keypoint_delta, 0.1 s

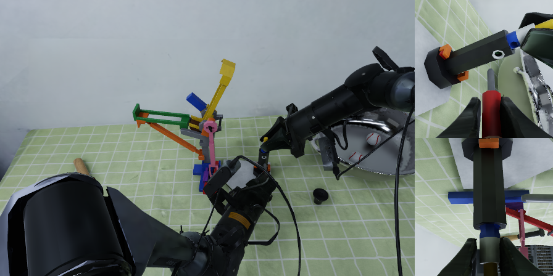R 110 428 405, -72 68 10, -14 0 -99, 13. L 88 465 332, 48 24 85, 50 -87 -4, 13. Camera 547, -5 70 71, 100 7 0

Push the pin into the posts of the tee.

R500500500498500487502500513 L502497504494504501508482501
